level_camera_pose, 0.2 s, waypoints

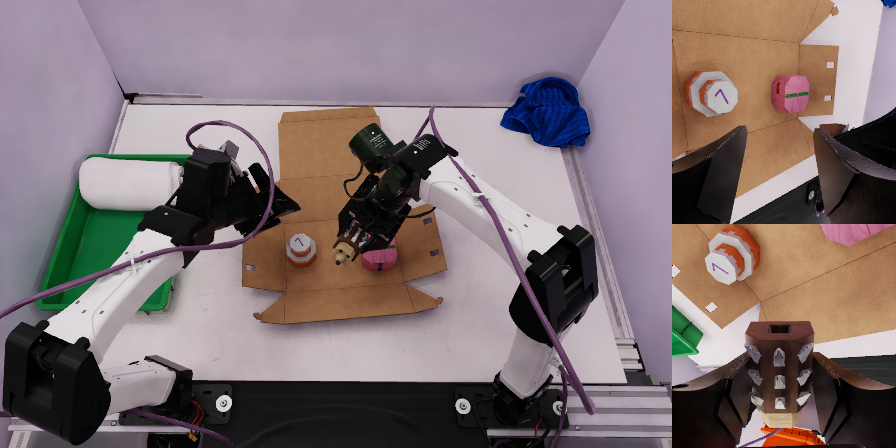R 32 771 442, -28 95 16, 81 32 -49, 46. L -101 751 485, 51 57 64, 71 -70 7, 55. Camera 943, 0 85 52, 100 0 0
R508693360472595516581532451046 L475688371551557564571430507055

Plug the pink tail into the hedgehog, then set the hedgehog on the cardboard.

R510692363468592524585539465002 L467692379541559569582442501055
